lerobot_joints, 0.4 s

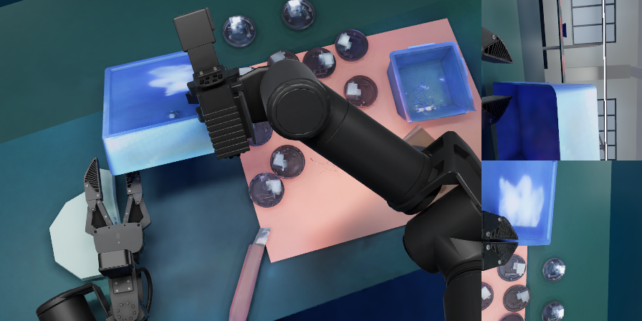R joints -59 -11 55 -90 -113 52 -85, 525 63 170, 56 11 -82, 30 -95 7, 4. L joints 3 52 -56 -111 18 -24 70, 394 236 109, 98 18 3, 18 -98 -7, 44. Camera 148 18 1046, 26 0 -97, 1 -100 0
{"right_j1.pos": -58.7, "right_j2.pos": -11.0, "right_j3.pos": 55.0, "right_j4.pos": -90.1, "right_j5.pos": -112.8, "right_j6.pos": 51.8, "right_j7.pos": -85.3, "right_grip.pos": 4, "left_j1.pos": 3.2, "left_j2.pos": 52.2, "left_j3.pos": -56.5, "left_j4.pos": -111.0, "left_j5.pos": 17.8, "left_j6.pos": -23.8, "left_j7.pos": 69.8, "left_grip.pos": 40}

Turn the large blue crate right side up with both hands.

{"right_j1.pos": -58.7, "right_j2.pos": -11.0, "right_j3.pos": 55.0, "right_j4.pos": -90.1, "right_j5.pos": -112.8, "right_j6.pos": 51.8, "right_j7.pos": -85.3, "right_grip.pos": 0, "left_j1.pos": -2.8, "left_j2.pos": 49.2, "left_j3.pos": -54.3, "left_j4.pos": -106.7, "left_j5.pos": 23.3, "left_j6.pos": -22.0, "left_j7.pos": 64.3, "left_grip.pos": 37}
